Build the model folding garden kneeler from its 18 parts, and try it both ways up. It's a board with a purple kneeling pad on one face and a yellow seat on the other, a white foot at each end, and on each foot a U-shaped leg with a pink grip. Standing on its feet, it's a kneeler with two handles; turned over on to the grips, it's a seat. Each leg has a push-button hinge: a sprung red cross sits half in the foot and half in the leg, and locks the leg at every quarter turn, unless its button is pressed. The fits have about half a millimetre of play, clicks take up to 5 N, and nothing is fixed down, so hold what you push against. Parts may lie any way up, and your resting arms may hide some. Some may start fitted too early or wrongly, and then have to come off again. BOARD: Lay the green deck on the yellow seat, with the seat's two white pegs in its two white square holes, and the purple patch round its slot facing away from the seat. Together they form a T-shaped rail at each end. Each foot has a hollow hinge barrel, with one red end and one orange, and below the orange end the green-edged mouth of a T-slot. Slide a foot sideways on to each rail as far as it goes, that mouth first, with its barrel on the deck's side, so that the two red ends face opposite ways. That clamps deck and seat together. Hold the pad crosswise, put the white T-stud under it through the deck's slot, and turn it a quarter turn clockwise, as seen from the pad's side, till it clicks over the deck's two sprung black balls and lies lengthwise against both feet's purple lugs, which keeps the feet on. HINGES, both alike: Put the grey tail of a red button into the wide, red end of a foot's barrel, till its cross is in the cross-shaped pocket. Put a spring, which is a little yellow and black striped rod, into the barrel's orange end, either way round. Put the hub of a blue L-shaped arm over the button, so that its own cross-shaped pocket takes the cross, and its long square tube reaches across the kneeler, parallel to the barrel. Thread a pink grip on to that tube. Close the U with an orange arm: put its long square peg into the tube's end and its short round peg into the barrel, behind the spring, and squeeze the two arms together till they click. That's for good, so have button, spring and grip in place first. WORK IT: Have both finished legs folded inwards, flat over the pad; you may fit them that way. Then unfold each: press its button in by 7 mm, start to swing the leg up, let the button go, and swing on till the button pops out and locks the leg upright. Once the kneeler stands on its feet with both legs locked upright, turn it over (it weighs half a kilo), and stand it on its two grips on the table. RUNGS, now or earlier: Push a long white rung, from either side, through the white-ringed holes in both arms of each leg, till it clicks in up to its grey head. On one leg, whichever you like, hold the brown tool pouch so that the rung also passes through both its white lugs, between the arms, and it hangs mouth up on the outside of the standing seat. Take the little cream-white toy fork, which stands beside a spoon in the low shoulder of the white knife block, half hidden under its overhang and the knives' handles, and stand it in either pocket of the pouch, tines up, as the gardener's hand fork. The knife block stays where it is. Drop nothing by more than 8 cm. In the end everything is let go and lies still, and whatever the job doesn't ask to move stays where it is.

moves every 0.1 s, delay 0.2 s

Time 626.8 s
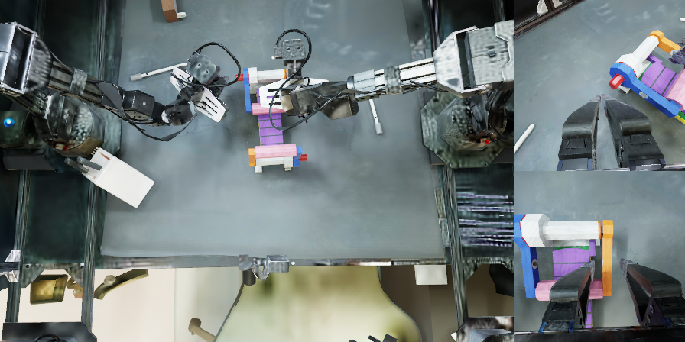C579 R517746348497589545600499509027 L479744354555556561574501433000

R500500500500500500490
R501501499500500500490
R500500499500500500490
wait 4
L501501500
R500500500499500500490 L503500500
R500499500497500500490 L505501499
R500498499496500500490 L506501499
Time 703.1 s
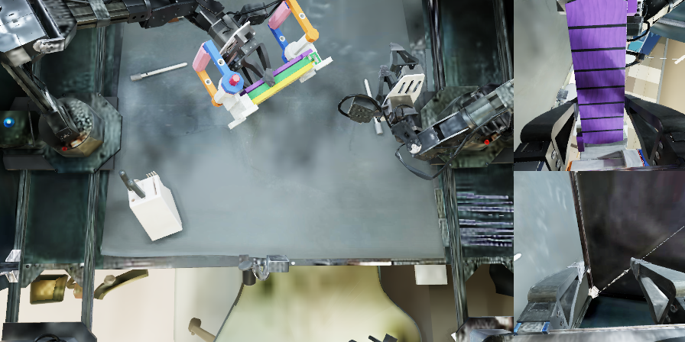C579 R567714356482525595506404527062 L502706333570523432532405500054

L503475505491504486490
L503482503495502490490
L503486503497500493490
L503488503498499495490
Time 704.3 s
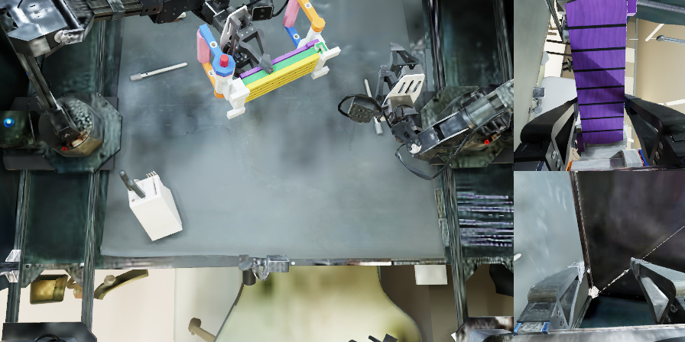C579 R567714356482525595506404527062 L503697334566500425514402512054

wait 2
R491497496501497501500
R483494492502495502500
R471491486503491503500
R462490482504489503500
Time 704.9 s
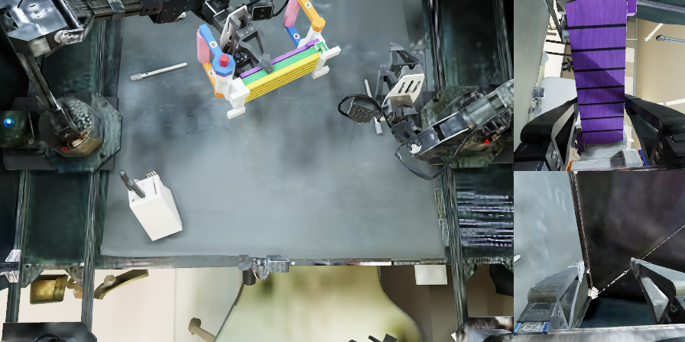C579 R566714356480524595507404526062 L503697334566500425513402512054

R460489480504488503500
R459489480505488503500
R459488479505487503500
R459488479505487502500
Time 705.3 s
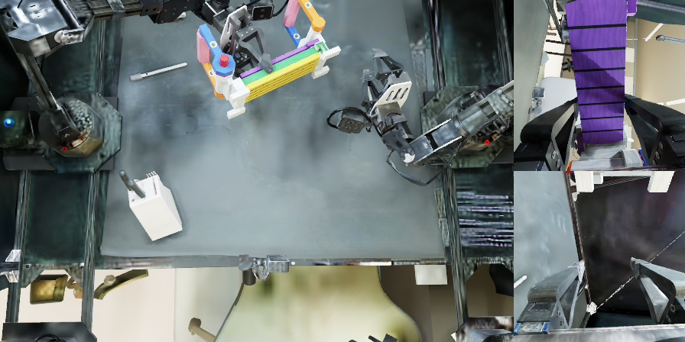C579 R554710351469519593508403522062 L503697334566500425513402512054

R472492485503491501500
R471491485503492502500
R466490483504490503500
R461488480505488503500
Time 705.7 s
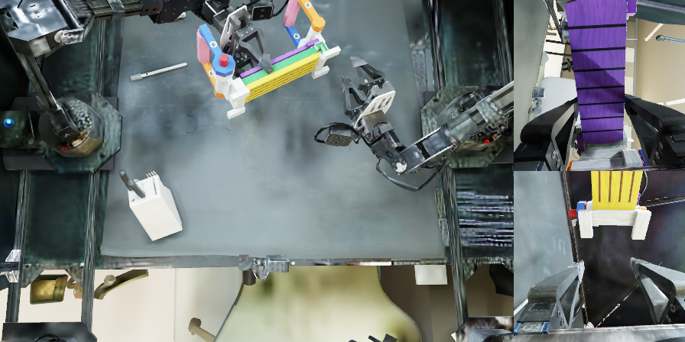C579 R543707345457513589509402519062 L503697334566500425513402512054

R473492486503492502500
R472491486503492502500
R469490485504491502500
R468490485504491502500
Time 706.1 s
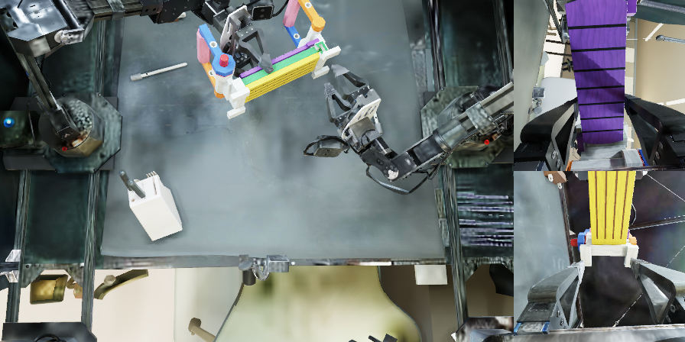C579 R533704340446507584510402515062 L503697334566500425513402512054

R473491489503493502500
R477493495502495502500
R480494499502496501500
R482494501502497501500
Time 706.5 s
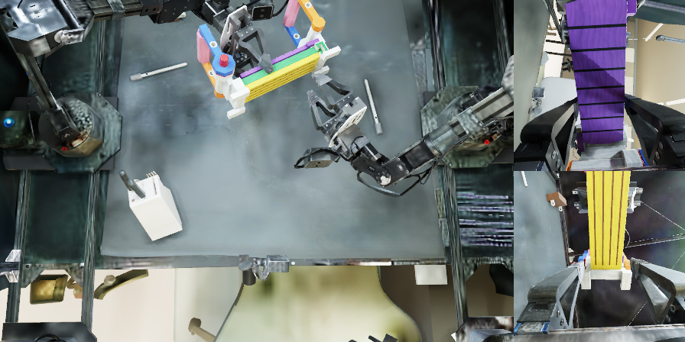C579 R524701335438503578512401512062 L503697334566500425513402512054

R485495501
R487496501501499501500
R489497501501499501500
R492497502
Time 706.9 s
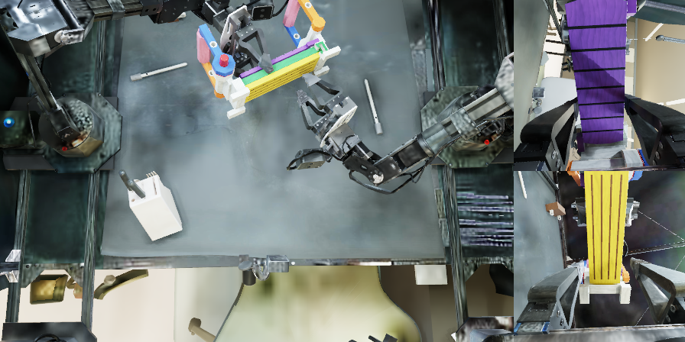C579 R518700334435500576512401511062 L503697334566500425513402512054

R493498503
R493497505
R493497506
R494497506
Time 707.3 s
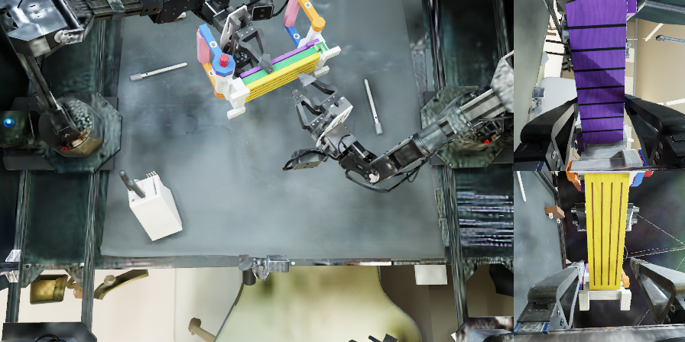C579 R516700334434499575512401510062 L503697334566500425513402512054

R496498504
R497499502
R498498501
R498498501
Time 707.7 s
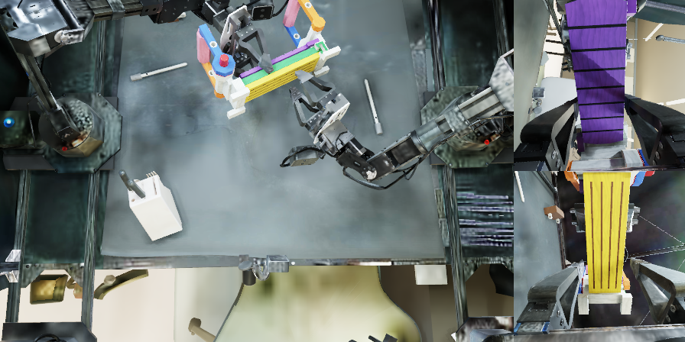C579 R515700336434499575513401510062 L503697334566500425513402512054

R497498501
R498499501
hold
hold
hold
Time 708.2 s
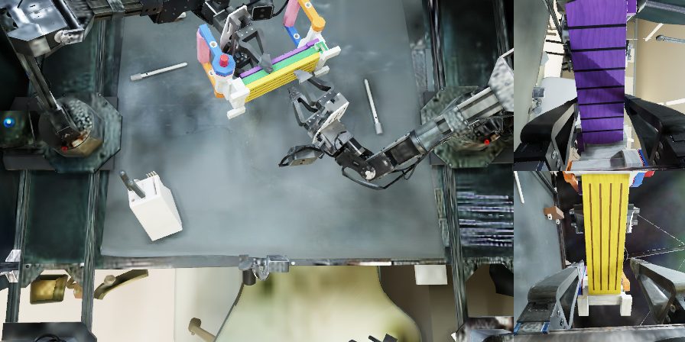C579 R515699336434499575513401510062 L503697334566500425513402512054

hold
R501500499
R503501498498500500500
R502501498
R501502498498501501500
R500500499
R499500499
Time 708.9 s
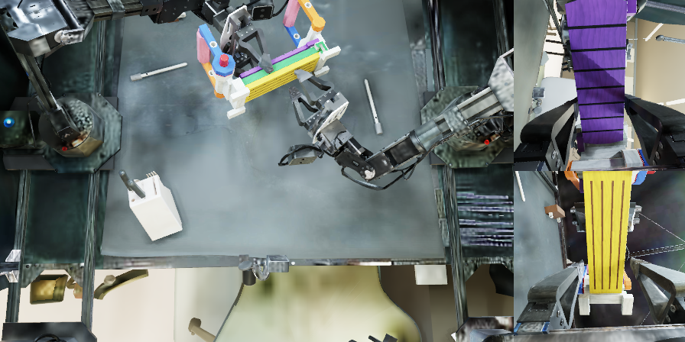C579 R515700336435500576513401511062 L503697334566500425513402512054

hold
hold
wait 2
R499499500
R498500501
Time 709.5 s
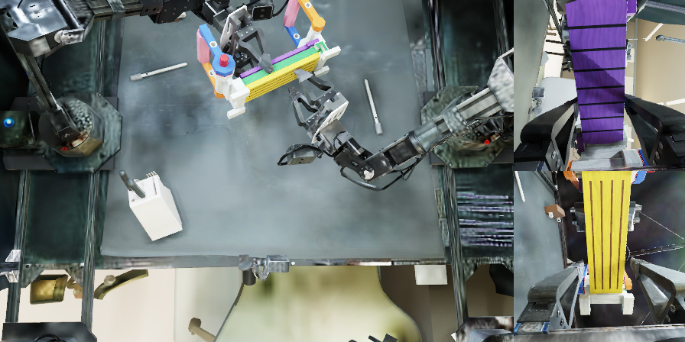C579 R515700336436501576513402512062 L503697334566500425513402512054

R497500502
R496498504
R497499504
R497499505
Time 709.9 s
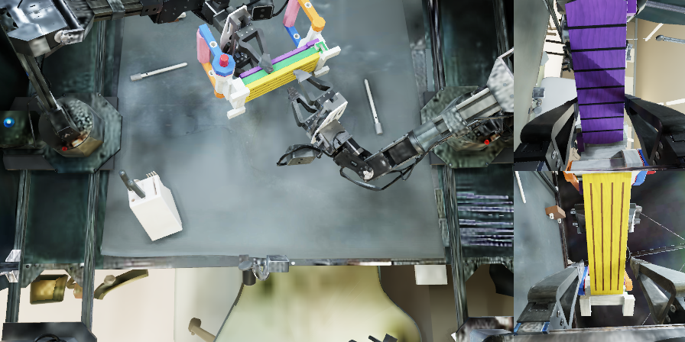C579 R514700336435501576514402513062 L503697334566500425513402512054

R496500505
R496499506
R497499504
R497499504
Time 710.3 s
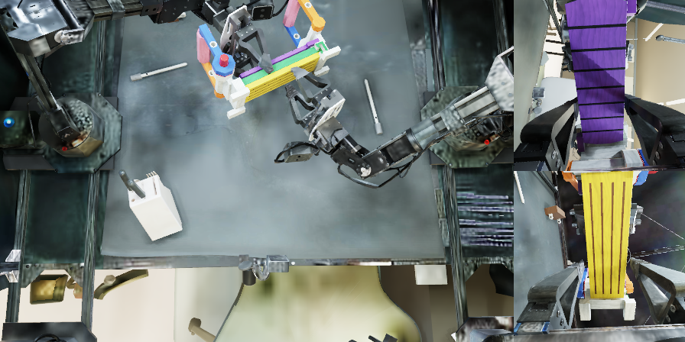C579 R513700338435501576514402513062 L503697334566500425513402512054

R496500505
R496500506
R497500505
R497499504
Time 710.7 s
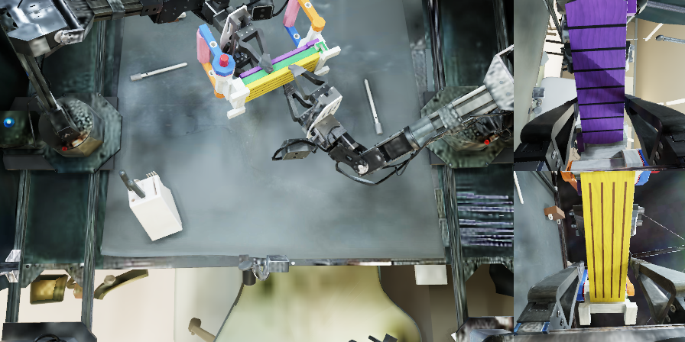C579 R512700339435501576514402513062 L503697334566500425513402512054

R496499505
R496499506
R497499505
R497498505
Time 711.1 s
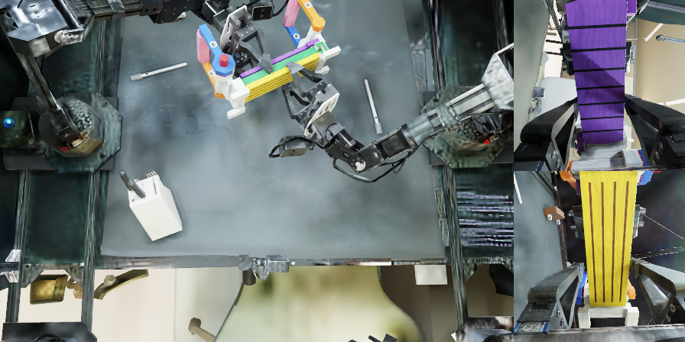C579 R511700340435501576514402513062 L503697334566500425513402512054

R496500505
R496500506
R497499505
R497499504
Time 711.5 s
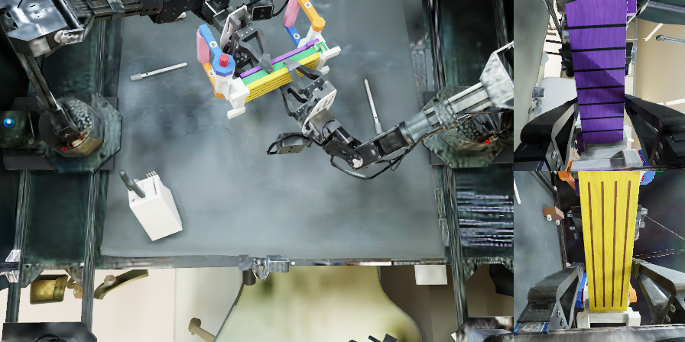C579 R510700342435501576514402513062 L503697334566500425513402512054

R496499504
R496499506
R497500505
R498499504
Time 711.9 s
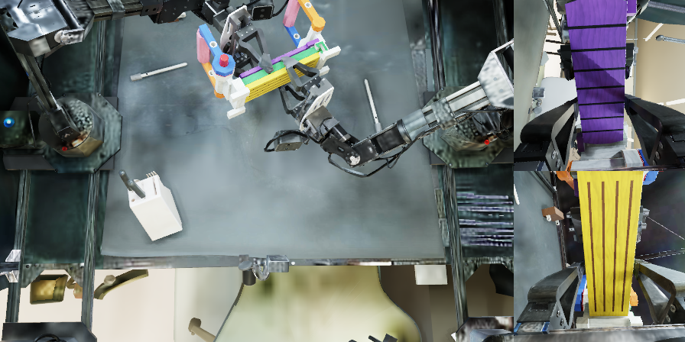C579 R508700343435501576514402513062 L503697334566500425513402512054

R498499503
R498499503
R499499502
hold
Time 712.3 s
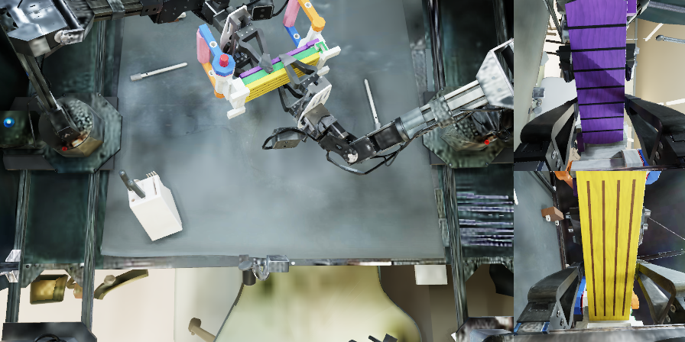C579 R507700344435501576514402513062 L503697334566500425513402512054

hold
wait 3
R500499500500500500460
R500499500500500500460
R500500500500500500460
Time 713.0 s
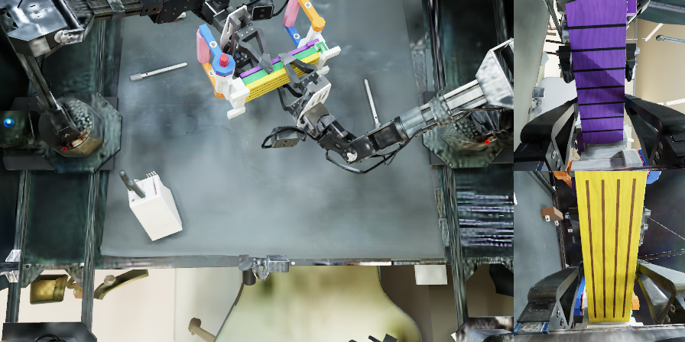C579 R507700344435501576514402513058 L503697334566500425513402512054

R500500499500499500460
R500500500500500500460
hold
hold
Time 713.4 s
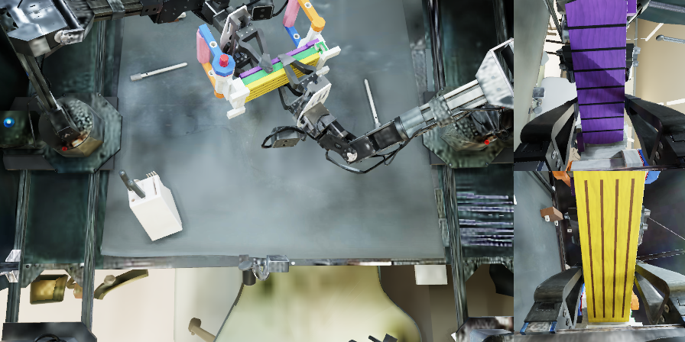C579 R507700345435501576514402513054 L503697334566500425513402512054

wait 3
L501499500500500499514
L500500500500500500510
L500500500500500500509
hold
L500503500
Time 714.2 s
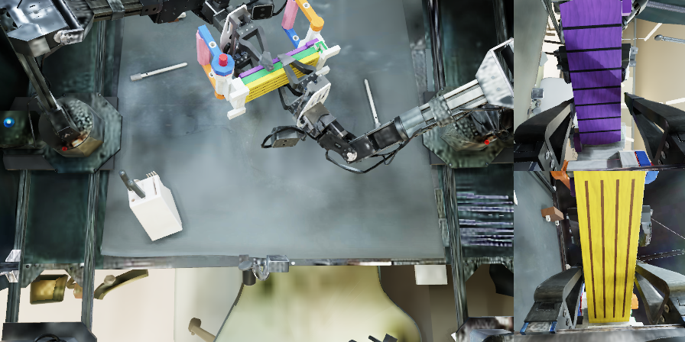C579 R507700345435501576514402513054 L503697334566499425512401512062

L500502500
L500502500
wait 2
L500503500
L500502500
L496502505
L492502510
L484502521
L478502529
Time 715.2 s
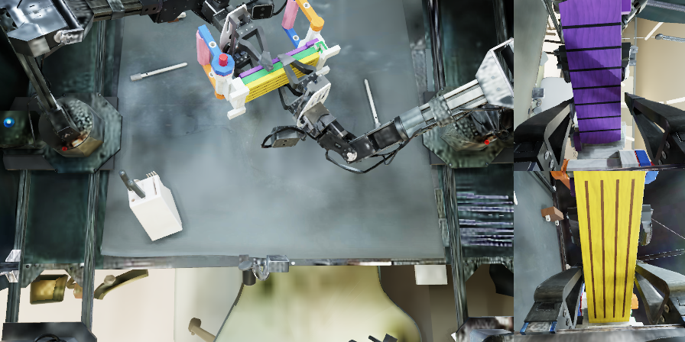C579 R507700345435501576514402513054 L502696335566499424512401511063

L474502534
L473503535
L477503527
L478503526
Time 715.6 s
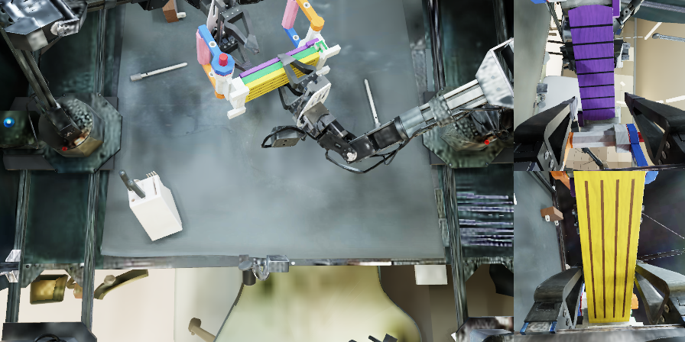C579 R507700345435501576514402513054 L495696344566500425512401511063

L476503528
L477503529
R500502501499498498490 L478505533
R500503501498497496490 L480509535
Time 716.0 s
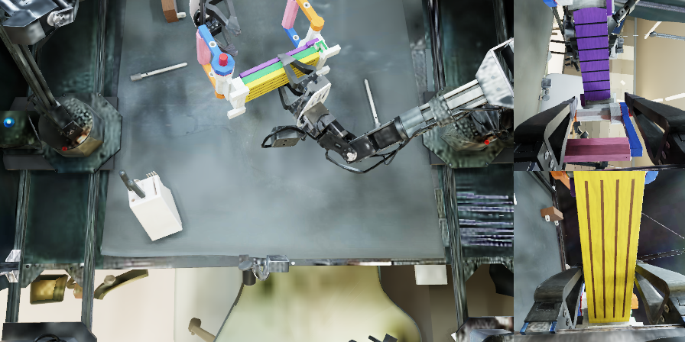C579 R507700345435501576514402513054 L486695353566500425511401510063

R500503501497496495490 L482510532
R502501504496495493490 L488513536
R502501505495494491490 L493517538
R503503506494493489490 L496519540
